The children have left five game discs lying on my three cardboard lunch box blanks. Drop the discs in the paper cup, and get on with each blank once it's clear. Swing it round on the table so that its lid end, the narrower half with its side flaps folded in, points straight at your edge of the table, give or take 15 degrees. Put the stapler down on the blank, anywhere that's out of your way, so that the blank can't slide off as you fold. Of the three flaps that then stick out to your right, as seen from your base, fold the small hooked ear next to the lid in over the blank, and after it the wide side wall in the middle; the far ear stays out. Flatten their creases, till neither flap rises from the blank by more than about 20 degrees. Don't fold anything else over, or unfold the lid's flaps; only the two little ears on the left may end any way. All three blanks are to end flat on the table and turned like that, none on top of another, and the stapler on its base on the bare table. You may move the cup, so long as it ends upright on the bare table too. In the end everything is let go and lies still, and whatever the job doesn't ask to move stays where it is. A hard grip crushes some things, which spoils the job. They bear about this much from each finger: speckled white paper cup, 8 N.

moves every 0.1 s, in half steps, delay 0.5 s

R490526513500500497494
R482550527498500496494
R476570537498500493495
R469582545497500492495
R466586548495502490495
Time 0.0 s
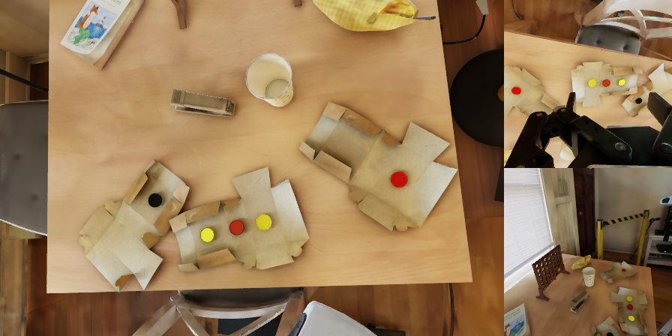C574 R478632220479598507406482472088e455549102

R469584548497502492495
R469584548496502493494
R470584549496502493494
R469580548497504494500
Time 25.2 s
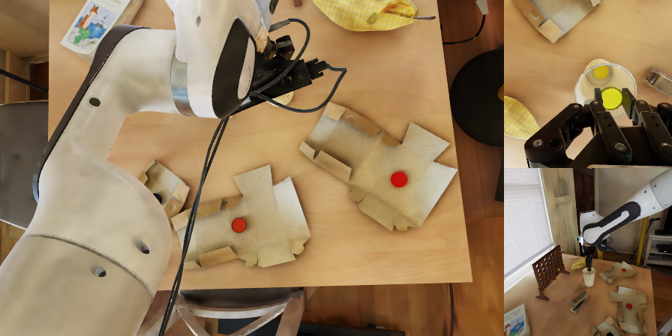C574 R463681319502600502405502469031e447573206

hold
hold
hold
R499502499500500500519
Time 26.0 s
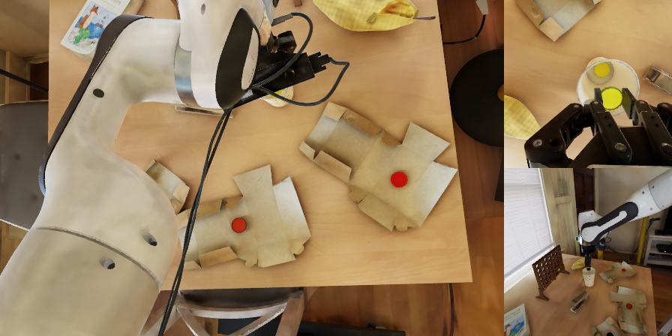C574 R463681320500600500405500469031e448575207

hold
hold
hold
hold
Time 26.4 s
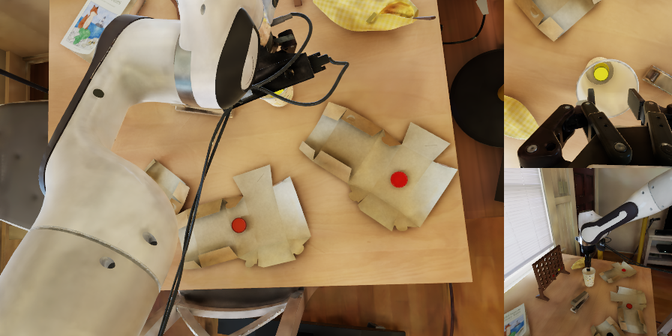C574 R463681320500600500405500469050e448575207

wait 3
R491498469
R481494441
R475490419
R469484402
R465482392
R466482388
R470490383
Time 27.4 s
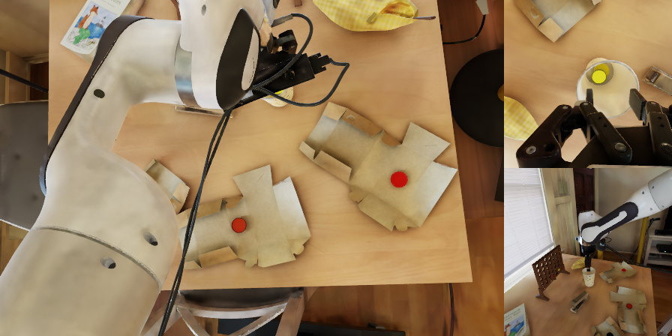C574 R463682318500600499405500469050e448573206

R473498383
R476502386504502496500
R477508387506502494500
R477510387506502494500
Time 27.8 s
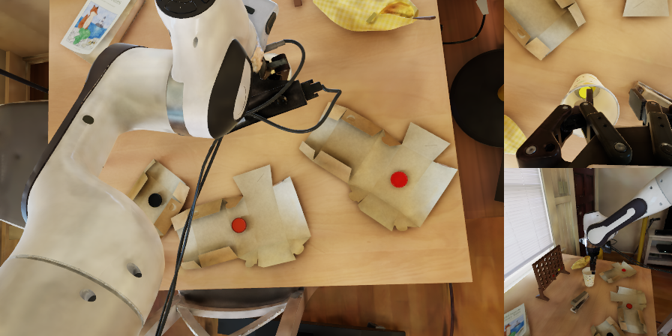C574 R458681306498600498405498469050e446566200

R477512393506502494500
R476512392506502494500
R476512395506502494500
R476510397506502494500
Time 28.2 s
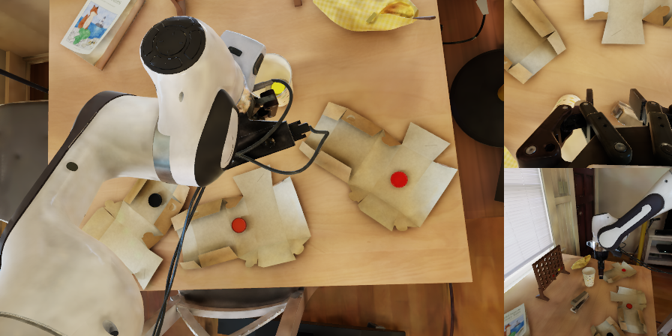C574 R454683292498600498405497468050e445558191

R476512397507502496500
R476512397506502497500
R476512400506502497500
R476522406506502497500
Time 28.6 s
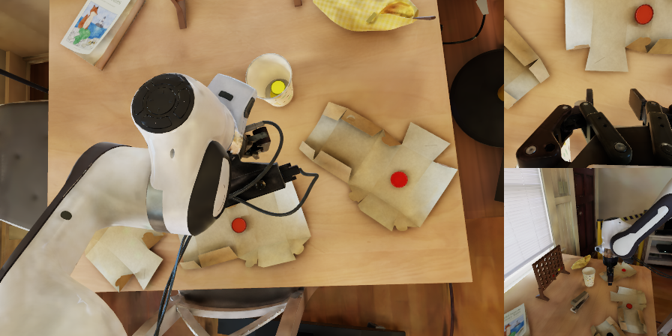C574 R450687278498600497405498468050e445553184

R477532414507502496500
R478538424508502497500
R483528445508502497500
R488528466507502498500
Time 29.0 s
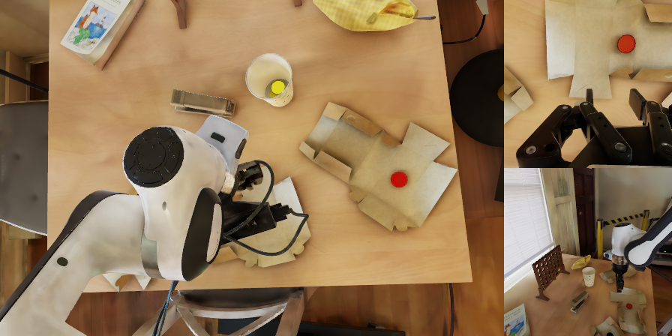C574 R447691266499600497405498468050e445550179

R492526482507502498500
R494528492507502498500
R494532494
R494532497
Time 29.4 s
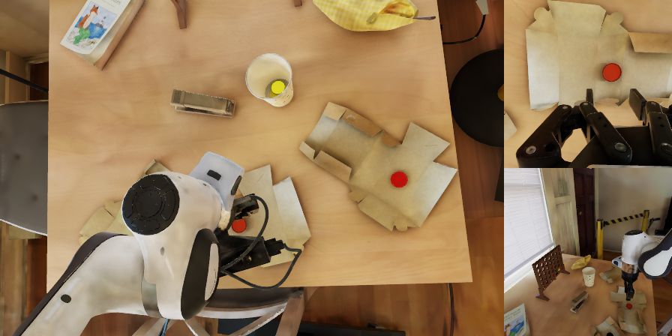C574 R444697254499600497405498468050e444548176

R496528499
R497524500
R499522501
R499520501
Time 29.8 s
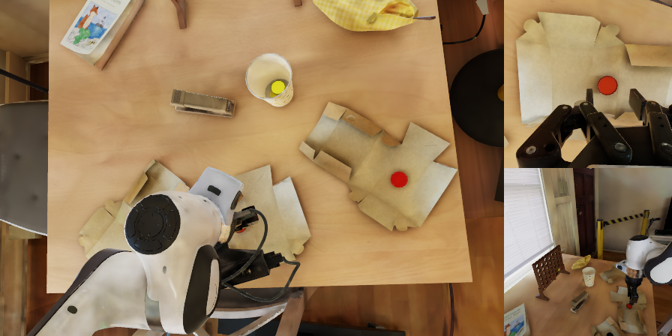C574 R443702251500600498405499468050e443549177

R499518501
R500512503
R502506504
R503502506
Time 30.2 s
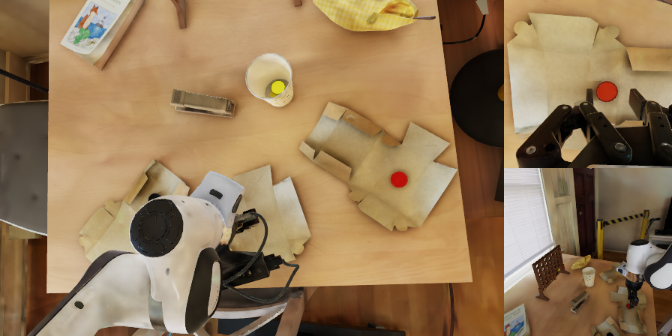C574 R442706250500600498405500469050e442550180

R503498506
R503498503
hold
hold
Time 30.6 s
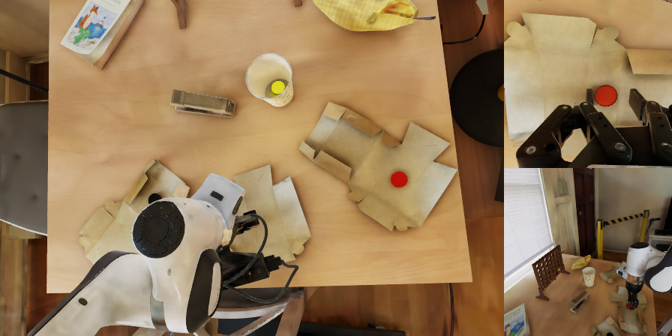C574 R442708249500600498405500469050e442551182

hold
hold
R500510500
R500522503
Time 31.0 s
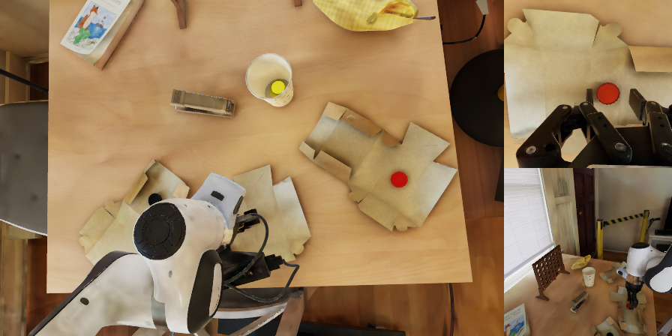C574 R442708250500600500405500469050e442551182

R500534503
R502542504
R503536506
R502524507
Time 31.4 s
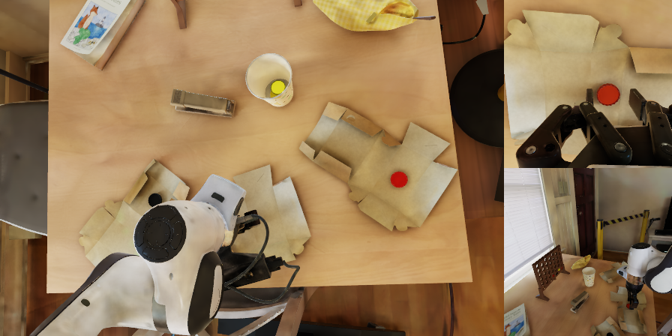C574 R442708250500600500405500469050e442552182

R502514510
R502514510
R502514510499500499460
R502514510499500499460
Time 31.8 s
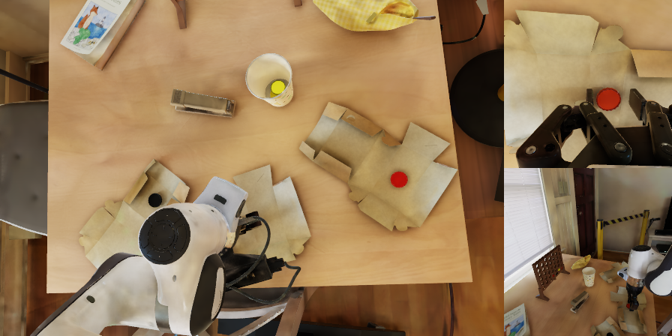C574 R442712249500600501405500469050e442553184

R503516508497500500460
R510518507496502499463
R513520507496502499470
R511520505497502497470
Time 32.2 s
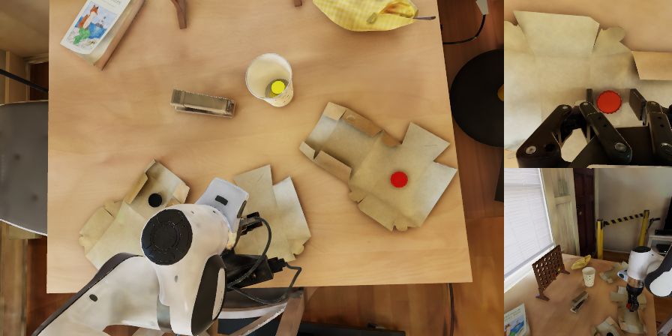C574 R442712249500600501405500469047e442553185

R511520505496502499470
R510520504
R510520504
R510520504
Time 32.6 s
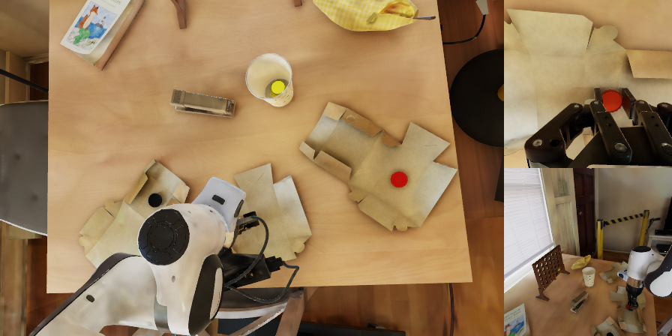C574 R441712250499600501405500468030e442553184

R510520504
R510486504
R510454504
R512422511
R510392515
R514384543
R519386565
R523410580
R528434584496504496490
R529456583494504494490
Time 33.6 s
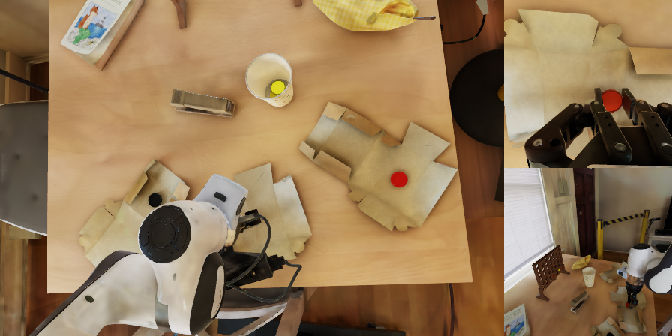C574 R443706252499600501405500468030e443551181

R533466584494502494490
R536472590493502493490
R539476590491502495490
R539476592491500495490
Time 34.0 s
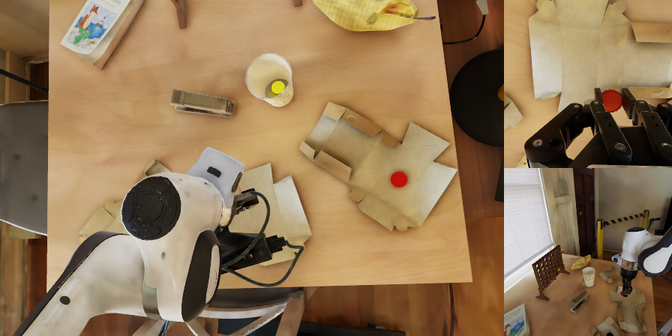C574 R445692261498600503405499469030e445547174

R541474594491500495490
R538474594493500496490
R536478595493500496490
R535482597493500496490
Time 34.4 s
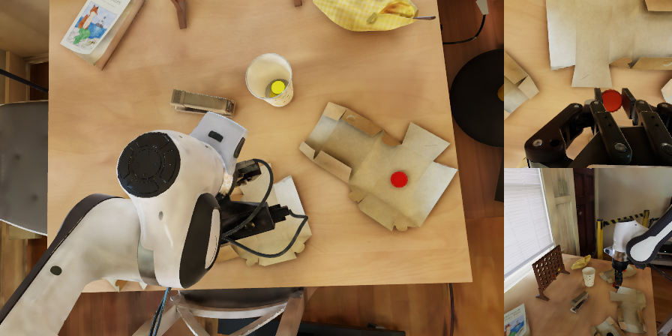C574 R448685274498600503404499471030e445549178

R532486597493500496490
R532498600493502496490
R531508601491502497490
R531514595491502497490
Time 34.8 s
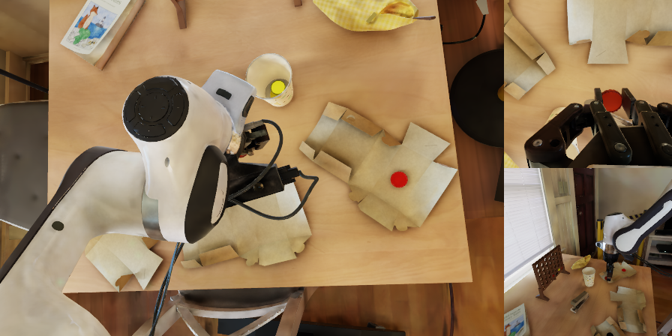C574 R453680287499600503404499471030e446553184

R523516574493500499490
R519518565494500497490
R514516555494500497490
R510512551493500499490
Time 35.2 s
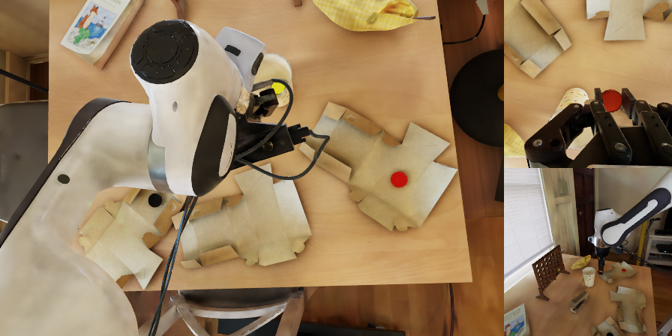C574 R457677300499600503404500472030e446558191

R510510545493500499490
R508508538493500499490
R507508534494500497490
R504508528
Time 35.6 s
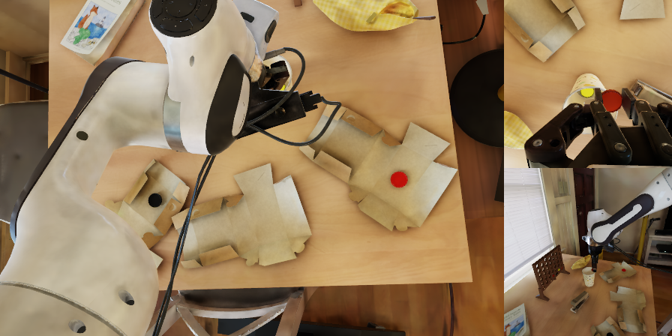C574 R461679309499600503404500472030e447564198

R504508525
R503508523494500500490
R502508521494500500490
R502506516494500500490
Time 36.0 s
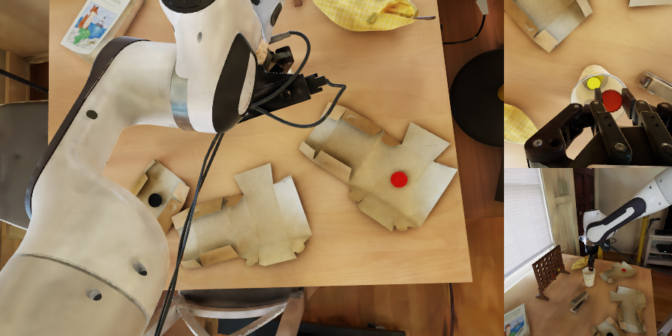C574 R462680314500600502404500472030e447569203

R499506510493500499490
R496504504493500499490
R494504503493500499490
R496502502
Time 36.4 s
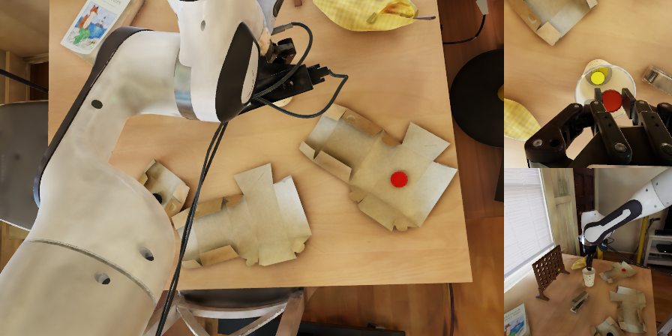C574 R463680318500600502404501472030e448572205

R496502502
R497502503
hold
hold
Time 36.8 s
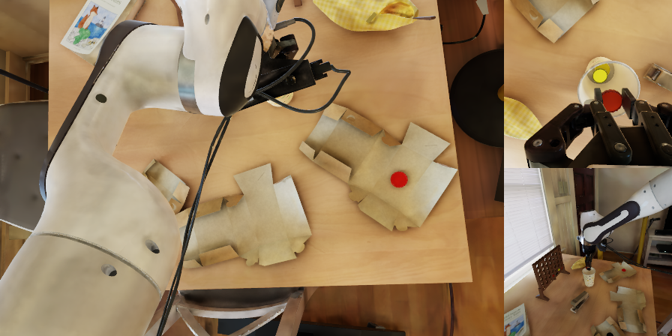C574 R464681319500600502404500472030e448574206

hold
hold
R503498497
R503498497
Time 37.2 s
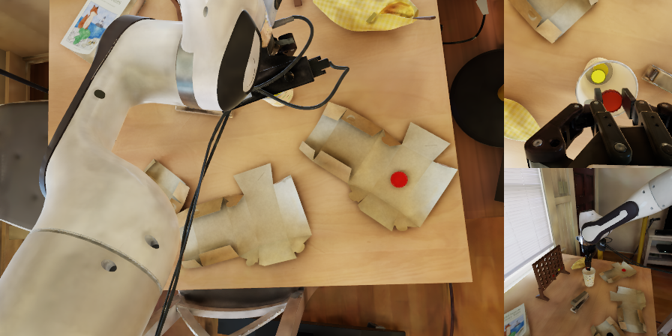C574 R463681319499600500404499472030e448575207

R503498497
R503498497
R503498497
R503498497
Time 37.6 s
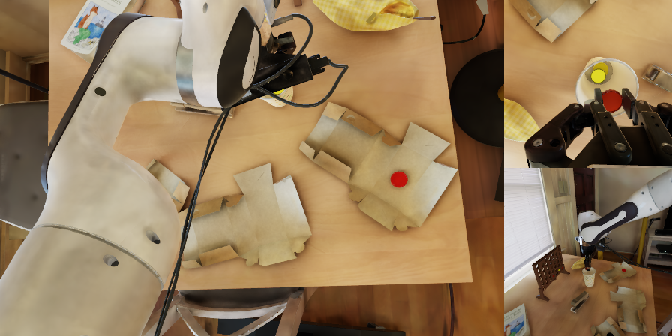C574 R463681320499600499404499472030e448575208

R503498497
hold
hold
hold
hold
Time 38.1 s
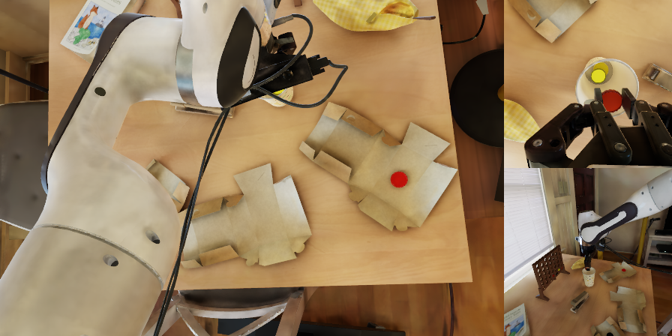C574 R463681320500600499404500472030e448575208

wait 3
R497498497500500500519
R498500496500500500519
R498500496500500500519
R500500497500500500512
hold
hold
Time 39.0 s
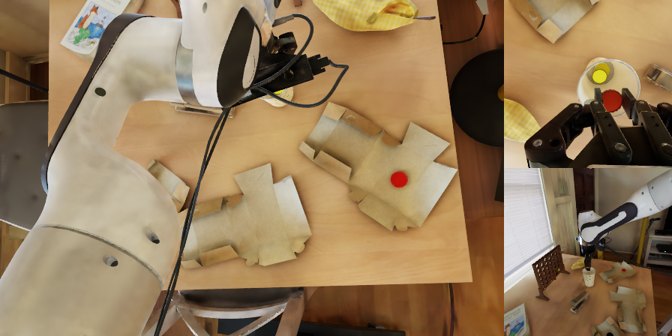C574 R463681320500600499404500472030e448575208

hold
hold
hold
hold
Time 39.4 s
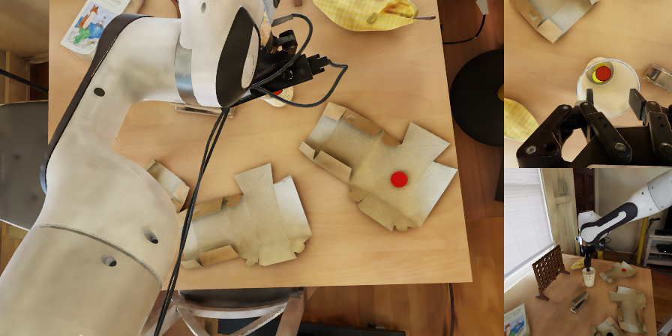C574 R463681320500600499404500472049e448575208

hold
hold
R522498482
R546494463
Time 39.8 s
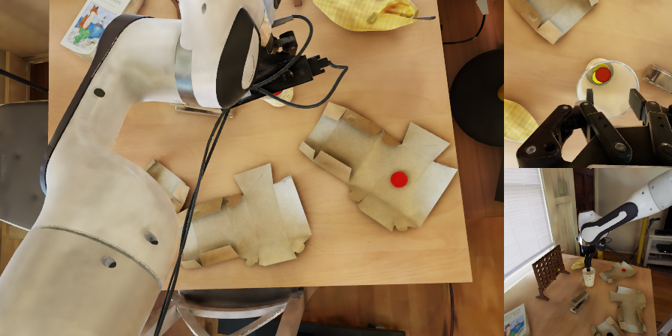C574 R463681319500600499404500472049e448575207

R565492449
R575490441
R579492437
R576494437504496504500
R573502437504496504500
R570508437506496503500
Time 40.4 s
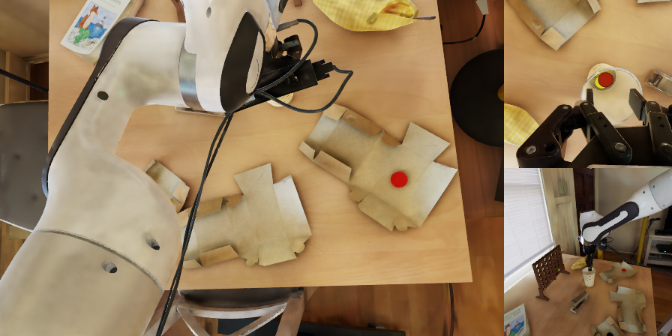C574 R467681316501600498404501473049e448573206

R568512440504494501500
R568518443504494501500
R569520444504494501500
R569520447506496503500
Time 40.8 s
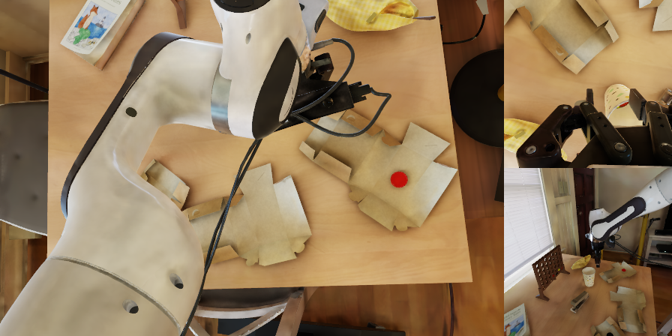C574 R480680306501600498403501474049e452567201

R571522446506496503500
R571520449506496503500
R569520450506496503500
R568520452506496503500
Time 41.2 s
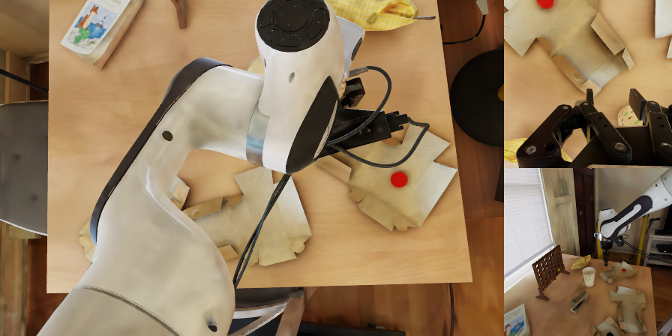C574 R490683297501600498403501474049e455563197

R569520453506496503500
R568520454507496504500
R565532457507498504500
R561542462507498504500
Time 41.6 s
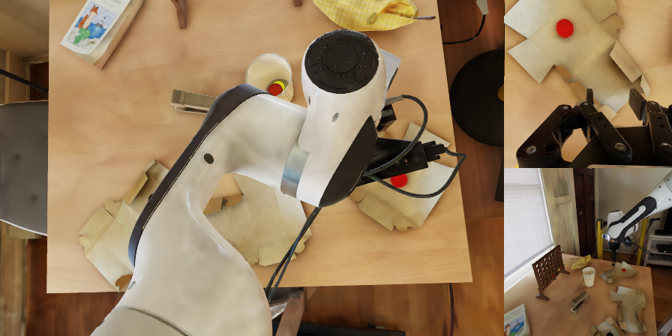C574 R501687288502600497404501474049e459562195

R554548469507498504500
R541538486506498503500
R527544501506496503500
R517548514507496501500
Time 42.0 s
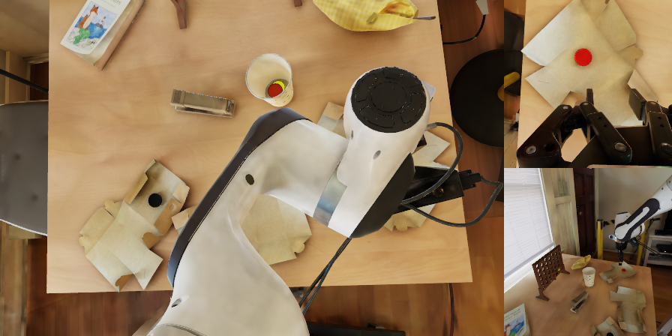C574 R513691277502600497404501473049e463561193

R512552519507496501500
R510550521507498501500
R510544521506498503500
R512538522506498503500
